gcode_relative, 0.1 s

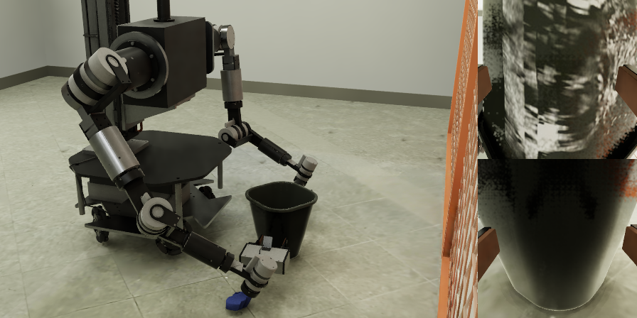R 499 -131 111, -5 100 1, 100 5 0, 74. L 481 107 112, 5 -100 0, 100 5 0, 74. Base. Camera 922 -1708 991, -31 89 -34, 95 33 0

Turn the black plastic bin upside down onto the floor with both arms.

T1 G91 G1 X0.3 Y4.7 Z0.8 A0.0 B-0.3 C-0.1 S74.0
T2 G91 G1 X-0.2 Y-4.6 Z-0.3
